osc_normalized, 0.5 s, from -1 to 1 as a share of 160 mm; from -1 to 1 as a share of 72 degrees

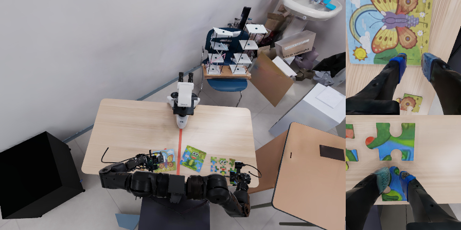R 138 -371 15, 22 -1 -98, -3 -100 0, 16. L 167 134 74, 9 -41 -91, -97 -23 1, 19. Camera -101 25 1319, 46 3 -89, 7 -100 1

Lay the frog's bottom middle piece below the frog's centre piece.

[0.036, 0.128, 0.116, 0.005, 0.002, 0.068, 0.55, 0.000, 0.000, 0.000, 0.000, 0.000, 0.000, 0.57]
